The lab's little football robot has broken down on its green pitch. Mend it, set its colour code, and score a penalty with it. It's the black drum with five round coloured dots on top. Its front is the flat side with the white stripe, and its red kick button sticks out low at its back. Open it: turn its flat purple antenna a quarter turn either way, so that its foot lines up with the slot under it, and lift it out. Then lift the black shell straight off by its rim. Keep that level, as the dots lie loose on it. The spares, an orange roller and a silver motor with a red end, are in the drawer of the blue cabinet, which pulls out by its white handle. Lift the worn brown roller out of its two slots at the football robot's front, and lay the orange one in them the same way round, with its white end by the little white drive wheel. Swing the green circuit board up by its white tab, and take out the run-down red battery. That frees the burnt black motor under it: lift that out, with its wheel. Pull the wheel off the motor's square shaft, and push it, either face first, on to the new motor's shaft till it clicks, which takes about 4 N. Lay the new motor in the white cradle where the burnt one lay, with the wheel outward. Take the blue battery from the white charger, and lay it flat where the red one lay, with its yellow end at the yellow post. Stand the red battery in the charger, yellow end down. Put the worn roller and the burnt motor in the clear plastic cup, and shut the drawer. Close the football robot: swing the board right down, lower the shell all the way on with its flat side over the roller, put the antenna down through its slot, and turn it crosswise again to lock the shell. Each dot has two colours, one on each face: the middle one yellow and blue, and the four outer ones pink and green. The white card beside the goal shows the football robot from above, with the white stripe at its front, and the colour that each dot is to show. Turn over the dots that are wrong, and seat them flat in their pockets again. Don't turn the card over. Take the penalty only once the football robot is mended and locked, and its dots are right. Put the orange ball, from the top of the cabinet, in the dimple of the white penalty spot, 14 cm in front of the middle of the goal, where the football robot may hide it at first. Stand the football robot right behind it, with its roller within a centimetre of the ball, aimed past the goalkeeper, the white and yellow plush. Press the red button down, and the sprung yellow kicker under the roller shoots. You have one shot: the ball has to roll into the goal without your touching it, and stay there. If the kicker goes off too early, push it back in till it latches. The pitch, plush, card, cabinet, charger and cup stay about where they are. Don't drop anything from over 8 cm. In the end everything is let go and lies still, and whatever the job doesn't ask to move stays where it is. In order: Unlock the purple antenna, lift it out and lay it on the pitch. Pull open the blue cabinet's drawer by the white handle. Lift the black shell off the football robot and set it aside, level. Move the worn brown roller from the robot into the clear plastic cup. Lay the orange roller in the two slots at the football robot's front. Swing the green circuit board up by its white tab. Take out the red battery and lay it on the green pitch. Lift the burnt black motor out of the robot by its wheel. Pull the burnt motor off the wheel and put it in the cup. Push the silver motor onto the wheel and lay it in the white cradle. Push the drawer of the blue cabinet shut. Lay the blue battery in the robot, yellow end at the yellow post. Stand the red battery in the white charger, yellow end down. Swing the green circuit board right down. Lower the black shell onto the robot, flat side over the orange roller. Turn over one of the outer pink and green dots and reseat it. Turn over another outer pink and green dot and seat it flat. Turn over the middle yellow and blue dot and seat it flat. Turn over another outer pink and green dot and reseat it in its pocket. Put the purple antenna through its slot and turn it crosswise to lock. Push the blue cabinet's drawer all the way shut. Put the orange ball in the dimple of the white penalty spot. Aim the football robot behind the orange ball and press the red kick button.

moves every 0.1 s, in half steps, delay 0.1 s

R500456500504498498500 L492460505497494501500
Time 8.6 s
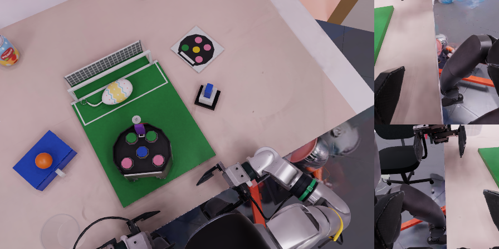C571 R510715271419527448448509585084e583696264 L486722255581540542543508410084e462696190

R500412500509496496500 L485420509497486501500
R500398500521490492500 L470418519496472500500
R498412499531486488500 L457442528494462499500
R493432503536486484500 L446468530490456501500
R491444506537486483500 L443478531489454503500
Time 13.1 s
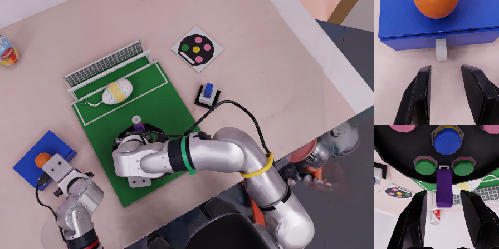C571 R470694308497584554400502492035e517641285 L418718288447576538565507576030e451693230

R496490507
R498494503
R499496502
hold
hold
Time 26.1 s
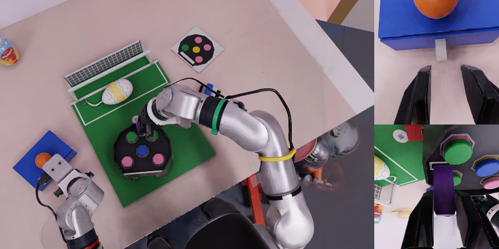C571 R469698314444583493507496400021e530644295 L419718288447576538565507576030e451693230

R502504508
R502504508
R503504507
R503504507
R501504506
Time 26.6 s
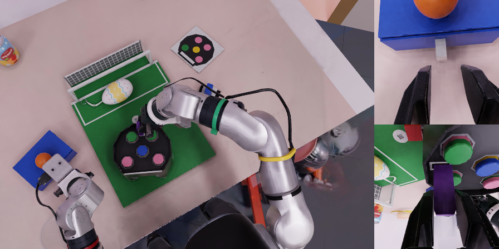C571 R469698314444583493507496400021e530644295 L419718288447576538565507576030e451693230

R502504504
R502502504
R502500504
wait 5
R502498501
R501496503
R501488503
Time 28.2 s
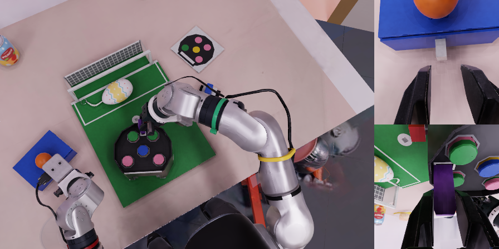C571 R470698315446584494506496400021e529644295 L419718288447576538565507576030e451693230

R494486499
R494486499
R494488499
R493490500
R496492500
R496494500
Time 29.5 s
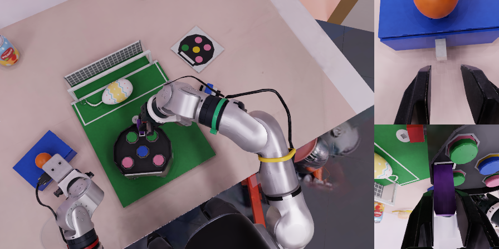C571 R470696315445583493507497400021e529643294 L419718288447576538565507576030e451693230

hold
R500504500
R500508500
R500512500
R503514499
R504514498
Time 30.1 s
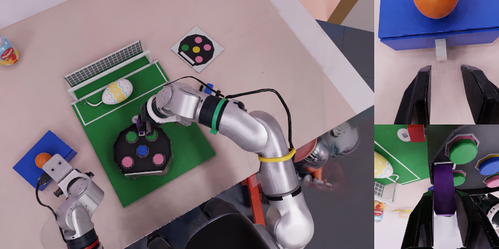C571 R469697315445583494507498400021e529643295 L419718288447576538565507576030e451693230

R502510492
R504508490
R503508488
R503506488
R502506485494498499490
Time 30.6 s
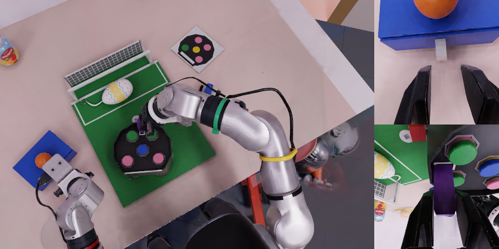C571 R470697315444583496506499400021e530643295 L419718288447576538565507576030e451693230

R501506487494498499490
R501506487495498497490
R500506488
R500508488
R502506489
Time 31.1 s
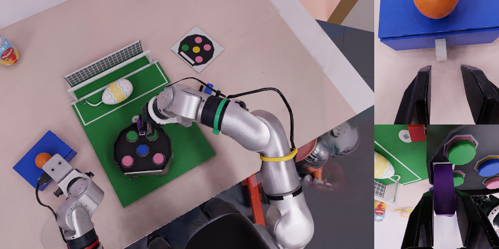C571 R470697315444583496506499400021e530643295 L419718288447576538565507576030e451693230

R502510492
R502510492
R502508492
R502508492
R503508495
R502504497
R502498501
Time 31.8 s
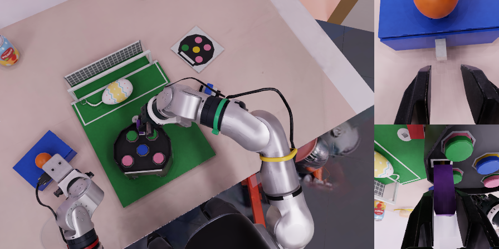C571 R469697314444583495506498400021e530643295 L419718288447576538565507576030e451693230

R501488506
R501480510
R503472511
R503470514
R505478515504504500490
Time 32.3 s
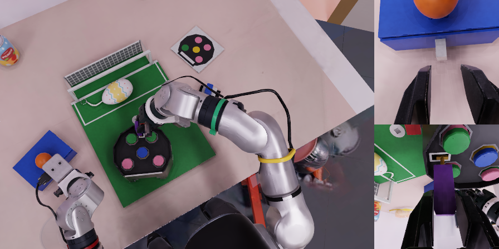C571 R469694312445583491508494401021e529642294 L419718288447576538565507576030e451693230

R505490519507504500490
R506496520507506500490
R506496520507506500490
R505496522507506500490
R506494520507504500490
R505496519507504500490
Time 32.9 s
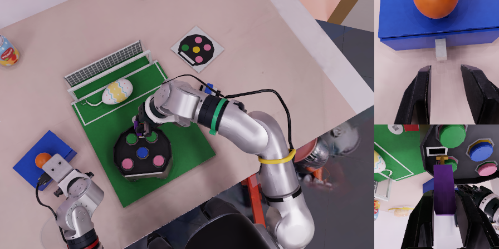C571 R469692313444583490508494401021e529641293 L419718288447576538565507576030e451693230

R504498512
R502498508
R501500503
hold
hold
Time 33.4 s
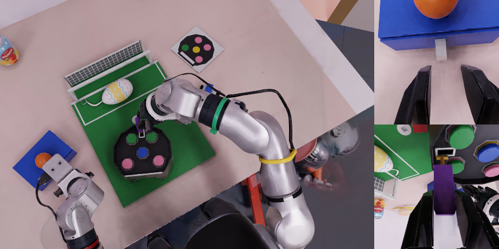C571 R469692315445583494507497400021e529641293 L419718288447576538565507576030e451693230

hold
hold
L488508504500498500500
L480514509
L476516509500496500500
L477512507
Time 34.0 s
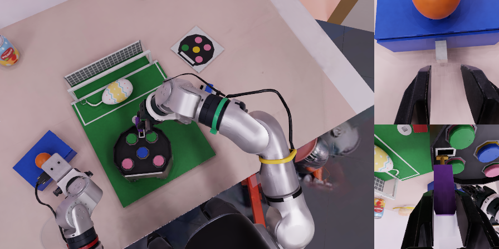C571 R469692315445583494507497400021e529641293 L417720288447576538564507576030e451692231

L480510506
L481510507501496503500
L485506505
L487506506
L490508508
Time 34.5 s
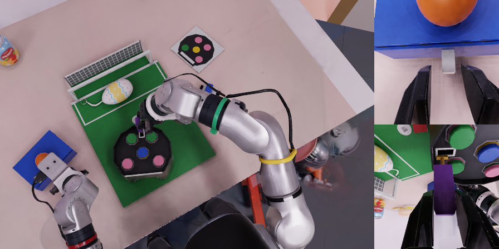C571 R469692314445583494507497400021e529641293 L414723289446576536562507578030e450691232

L489508510
L491506506
L495502504
L498498503
L498496503
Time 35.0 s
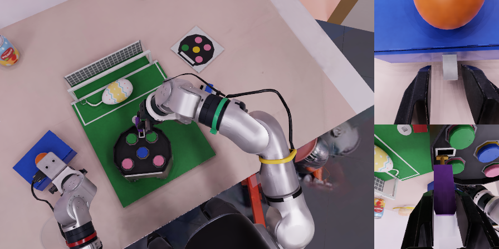C571 R469692314445583494507497400021e529641293 L412725290446576536562507578030e450691233

L500498504
L500496504500500500495
L501498503500500500495
L501500503500500500495
L502500501500502500495
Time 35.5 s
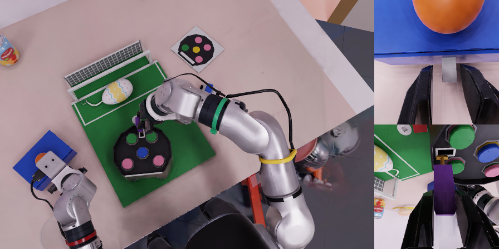C571 R469692314445583494507497400021e529641293 L412724291446576536562507578026e450690233

L500500500500500500495
L500500500500500500495
L498500499500500500495
L500500500500500500495
L498500499500500500495
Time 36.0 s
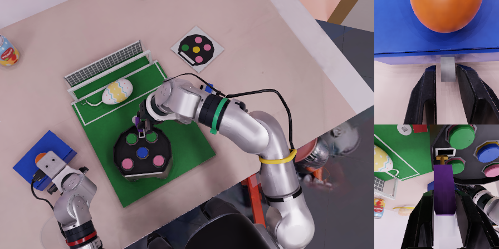C571 R469692314445583494507497400021e529641293 L412724291446576536562507578020e450690233

L498500499500500500495
L498500499500500500495
L498500499500500500495
L498500499500500500495
L498500499500500500495
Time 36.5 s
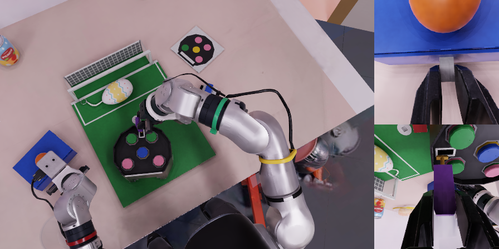C571 R469692314445583494507497400021e529641293 L412724291446576537562507578014e450690233

L498500499499500502495
L498500499499500502495
L498500499499500502508
hold
hold
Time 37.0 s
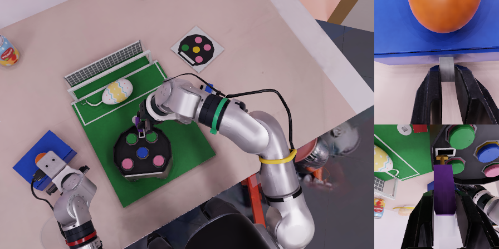C571 R469692314445583494507497400021e529641293 L412724291446576537563507578014e450691233

hold
R497478489490498505490 L510500492
R495458478480498509490 L519502484
R492452467467498515490 L531502477
R491460461461500518490 L535502474
R491468457457500520490 L537500471
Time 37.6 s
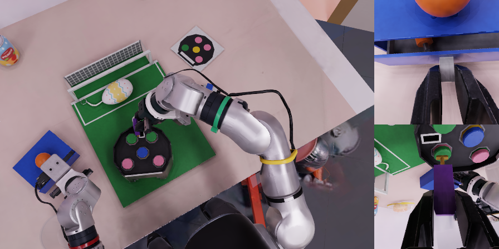C571 R468686311440578483509486401021e530640293 L415724289446575537563507577014e451693230

R491472454456498522490 L537500471
R489472453456498522490 L537500471
R490472452454500521490 L537500471
R491470454455502519490 L537500471
R492470455453504518490 L537502471
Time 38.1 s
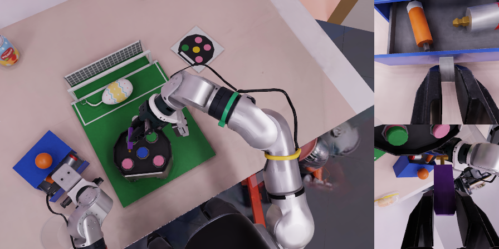C571 R467680302430560462512457410021e533643296 L422724283445575537563507578014e454698225

R490472459453506518490 L526500481
R491472461453508518490 L514500490
R492472464453510518490 L505500496
R493470465456510518490 L504502498
R492476474470506514490 L504502498
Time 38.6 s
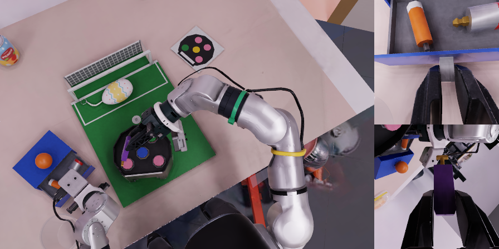C571 R465676295420537452512433427021e538646298 L426724280445575537563507578014e455700222

R493476477471508513490 L504502498
R494480480470510510490 L502502497
R496480479470510510490
R495480478465510511490
R496480479460514511490
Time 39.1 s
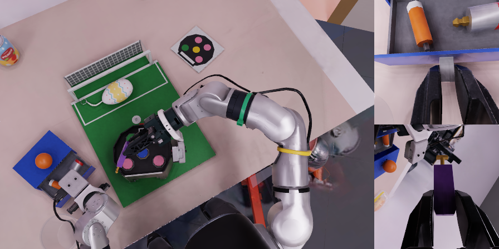C571 R465674292415523453511420441021e543649300 L426724280446575537563507578014e456700222

R497480482456516510490
R497480482456518510490
R497484486469512509490
R497486489482506506490
R497488493492500505490
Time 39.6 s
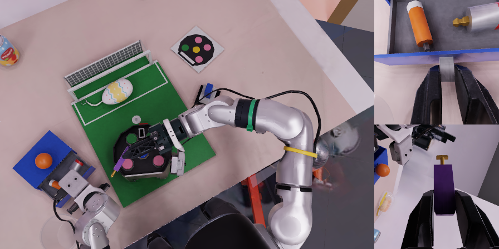C571 R465672290409508460509408462021e548653301 L426724280446575537563507578014e456700222

R499490494
R499490494
R499488494
R500492496
R499496497
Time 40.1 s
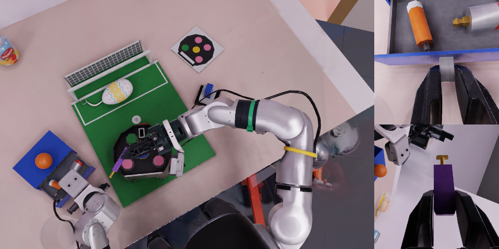C571 R464671289408506460510407464021e548653301 L426724280446575537563507578014e456700222

hold
hold
R501500498486506501490
R502502497472514499490
R502504497463520499490
R502504497461524499490
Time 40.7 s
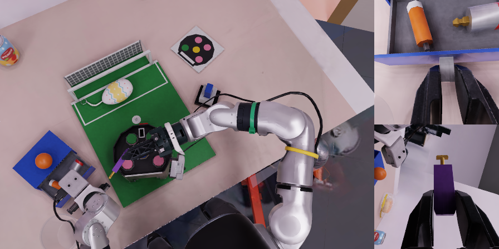C571 R465671289407501464509404474021e550655301 L426724280446575537563507578014e456700222

R502508497459522498490
R504510498460522496490
R506512499460522492490
R507514500460522492490
R508518498460520489490
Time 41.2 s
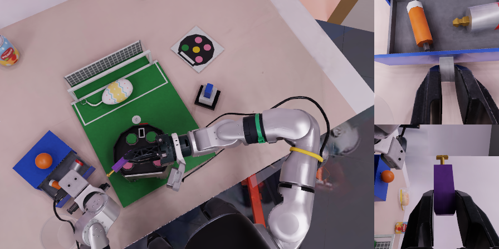C571 R465673289402495482504400503021e554658301 L426724280446575537563507578014e456700222

R508520495460520489490
R509522496461518488490
R510526495460518485490
R513530494460516485490e513520498
R515532491460516485490e510522499
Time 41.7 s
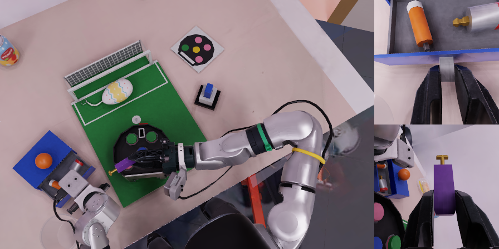C571 R467678289400501498498406533021e556660301 L426724280446575537563507578014e456700222

R515536488461514483490
R514534485462512481490
R515542483460512480490
R517546480460510480490
R517550476460508480490
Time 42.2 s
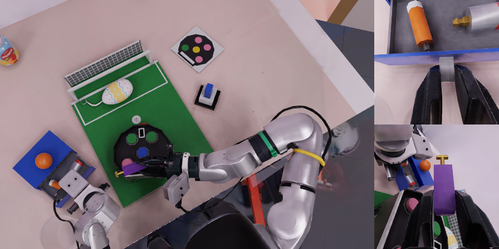C571 R470686287401515507492421560021e557664301 L426724280446575537563507578014e456700222

R520552475459506479490
R521554470459504479490
R521556470459504479490
R521558466459502479490
R521558461459500479490
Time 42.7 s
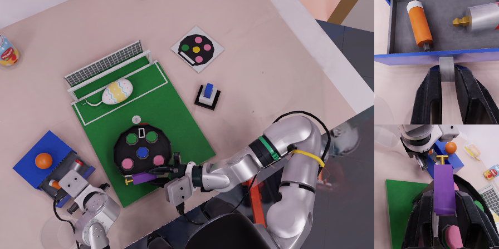C571 R474698284406533506486445582021e558667301 L426724280446575537563507578014e456700222

R523562458459498479490
R526566455458496477490
R526568455458494477490
R527568453457494478490
R527566453459494479490
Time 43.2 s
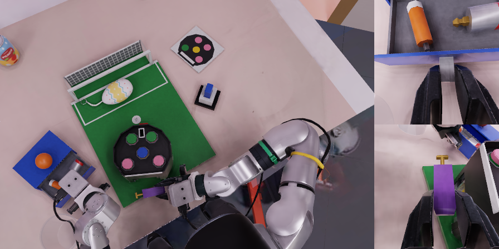C571 R479711276412548494480475595021e558672300 L426724280446575537563507578014e456700222

R526560455462494481490
R520544463472494485490
R515540472480494490490
R510536476487494494490e505528491
R508534479490496496490e505530489
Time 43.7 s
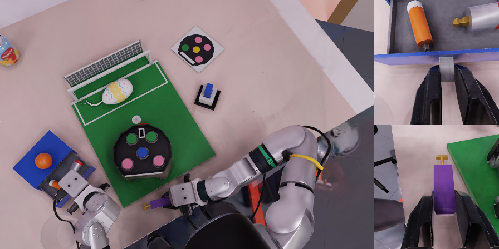C571 R483722271418555482478499597021e559677299 L426724280446575537563507578014e456700222

R505524484496496500490
R503518488
R504514486497494501490
R504512486497494501490
R507516485498494499490
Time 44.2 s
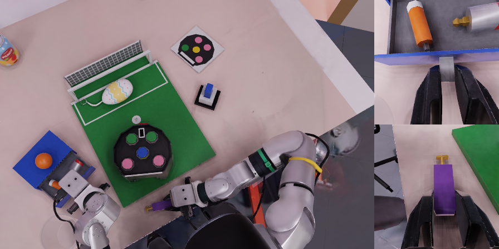C571 R483727270419555481478502598021e560681297 L426724280446575537563507578014e456700222

R506518483
R506516483
R505512484
R509512485
R511512486
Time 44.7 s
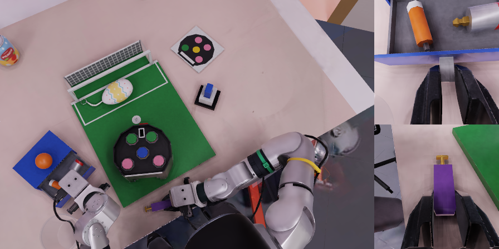C571 R482728270418554480478502597021e559683297 L426724280446575537563507578014e456700222

R511512486498496496490
R511512486498496496490
R511512486498496496490
R511512486500496496490
R510510487499496494490
